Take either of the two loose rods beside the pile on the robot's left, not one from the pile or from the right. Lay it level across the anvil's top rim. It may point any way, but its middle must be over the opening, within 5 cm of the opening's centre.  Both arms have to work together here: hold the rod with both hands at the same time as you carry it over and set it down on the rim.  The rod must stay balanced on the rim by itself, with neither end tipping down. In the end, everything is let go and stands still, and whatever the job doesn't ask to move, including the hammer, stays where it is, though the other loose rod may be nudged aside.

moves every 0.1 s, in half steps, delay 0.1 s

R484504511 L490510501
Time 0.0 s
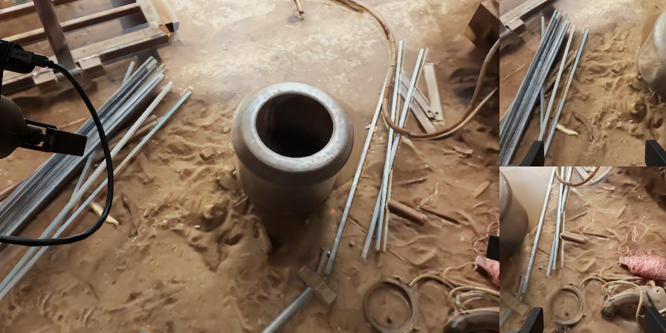C560 R588629292511590543597499477088 L429625333510588546597501476088

R467508522 L480520502
R437514541 L466540504498502501500
R419518552 L457550504
R395524570496502501500 L449568504492506502500
R385528577494504502500 L445576505490506503500
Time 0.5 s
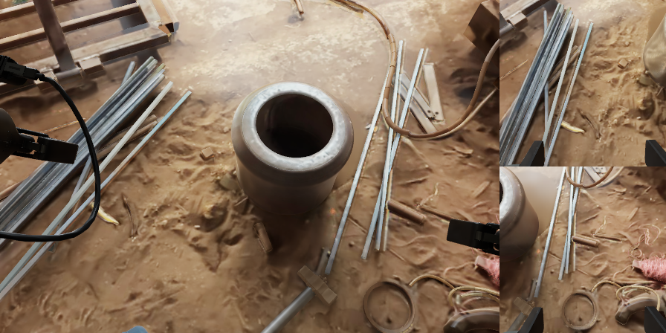C560 R574632300511590543597499477088 L422634334511589545597501475088

R376530581492504502500 L447582505487510506500
R375530579495504504500 L449582504487510506500
R374532582493506504500 L455582502485512506500
R374532584493508504500 L457584504485512504500
R374534584490508503492 L463582502485512504491
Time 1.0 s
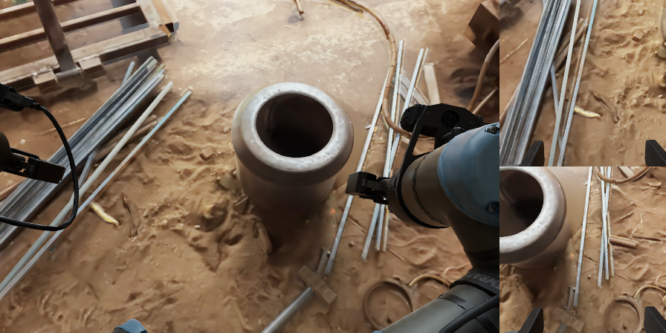C560 R546639319510593536596500472088 L411652335510594534594502466088

R374536582491508505492 L465582502483512505491
R373538580489508505487 L471578500483512507484
R373540580487508506494 L473578501485512506493
R373542580487508506488 L477574500487510506486
R375544579487508506494 L479572500487510504492
